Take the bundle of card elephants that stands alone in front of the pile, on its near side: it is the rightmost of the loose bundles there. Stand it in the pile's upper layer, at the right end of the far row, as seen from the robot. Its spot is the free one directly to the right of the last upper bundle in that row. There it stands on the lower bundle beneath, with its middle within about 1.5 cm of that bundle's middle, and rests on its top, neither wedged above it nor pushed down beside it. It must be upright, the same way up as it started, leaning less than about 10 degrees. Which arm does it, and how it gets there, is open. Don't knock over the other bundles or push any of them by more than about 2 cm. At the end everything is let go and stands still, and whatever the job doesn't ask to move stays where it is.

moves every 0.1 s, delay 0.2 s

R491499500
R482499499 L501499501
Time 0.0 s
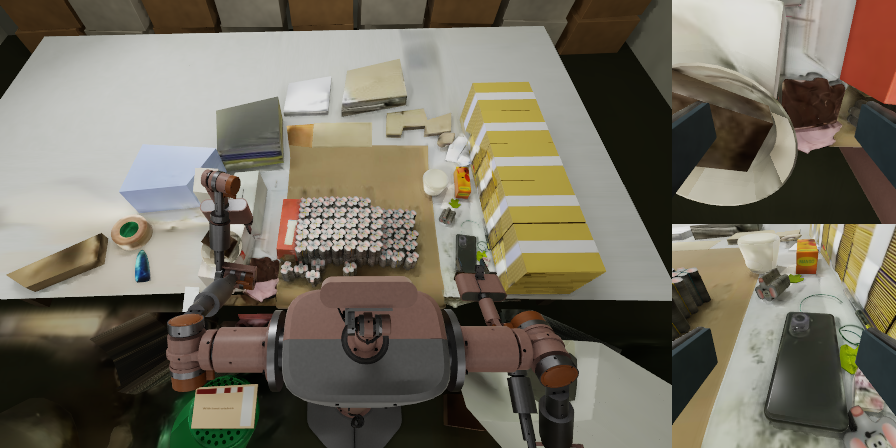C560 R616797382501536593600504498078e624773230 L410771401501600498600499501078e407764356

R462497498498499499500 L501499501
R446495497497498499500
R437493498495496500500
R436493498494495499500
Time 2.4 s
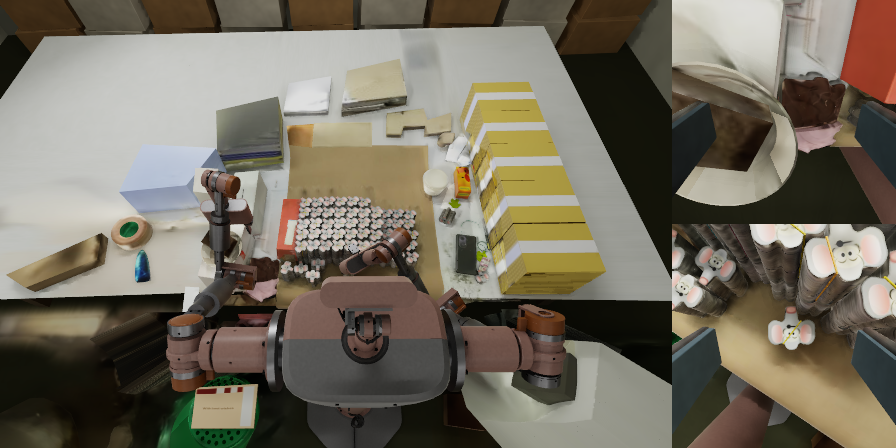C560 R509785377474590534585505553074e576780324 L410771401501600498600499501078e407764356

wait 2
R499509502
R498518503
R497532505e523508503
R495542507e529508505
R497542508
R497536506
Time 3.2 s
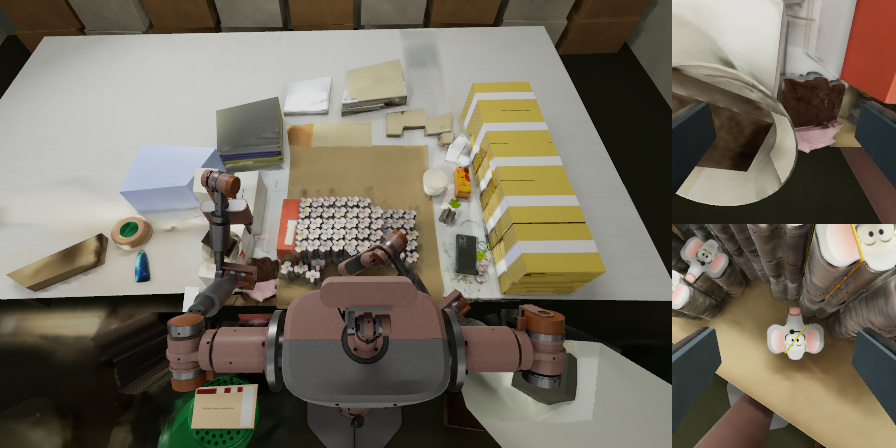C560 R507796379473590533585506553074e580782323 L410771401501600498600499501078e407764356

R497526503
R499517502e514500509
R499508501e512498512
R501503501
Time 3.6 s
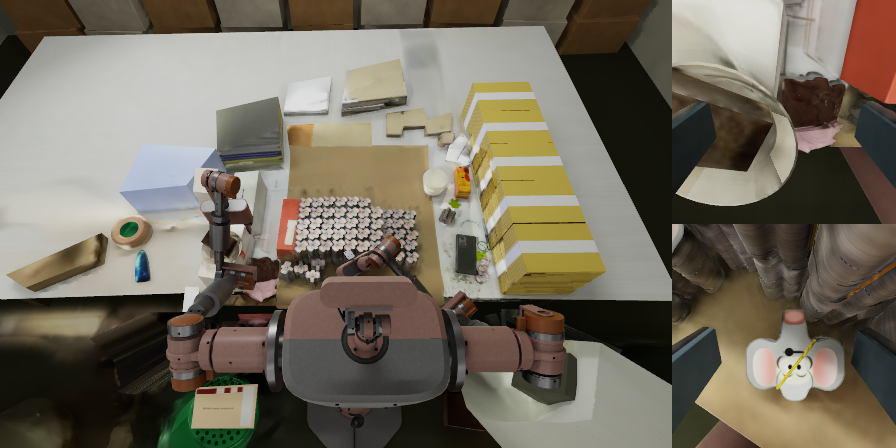C560 R506807380473590533585506552074e586784323 L410771401501600498600499501078e407764356

hold
hold
hold
R501500502500499500495
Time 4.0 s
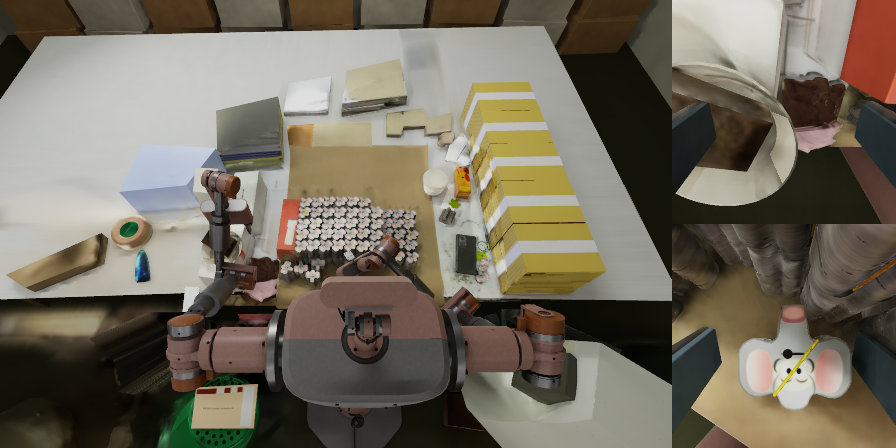C560 R506808381474591533585505553074e588784325 L410771401501600498600499501078e407764356

R502499503500499500495
R502499502500500500491
R501500501500500500491e505498507
R500500501500500500491e505498507
R501500501500500500491
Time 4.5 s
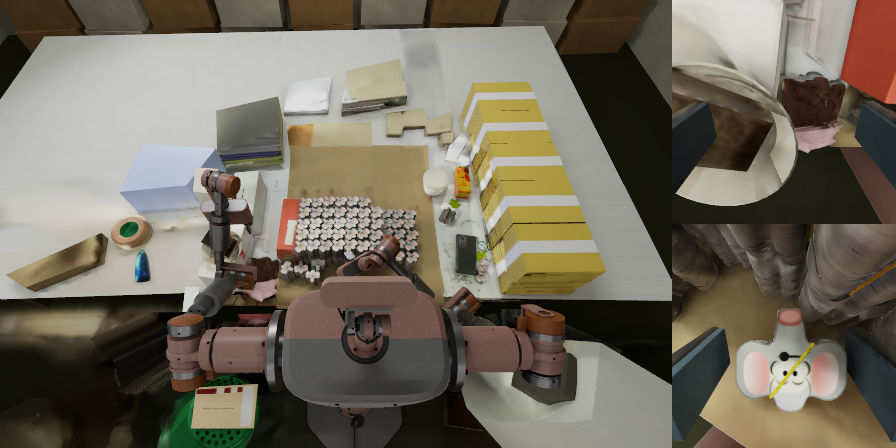C560 R507808381473591533584505553061e589784326 L410771401501600498600499501078e407764356

R500500500500500500491
R500500500500500500491
R500500500500500500491
R500500500500500500495
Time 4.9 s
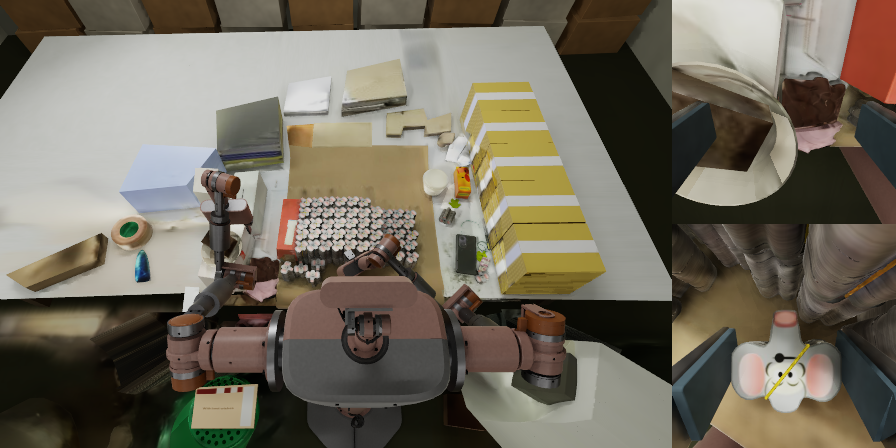C560 R507808382473590533584505554052e590783327 L410771401501600498600499501078e407764356

R500500500500500500495
R500490500500500500495
R500480500500500500506
R502464500500503500500
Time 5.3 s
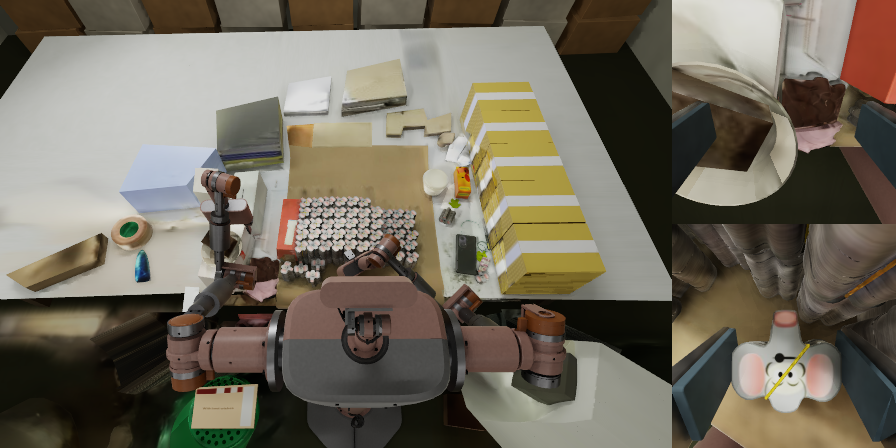C560 R507807382474591533584505554052e589782329 L410771401501600498600499501078e407764356

R504453499500505501500e490482527
R509442498501512502500e486478530
R515436498501517501500
R516439503501521501500
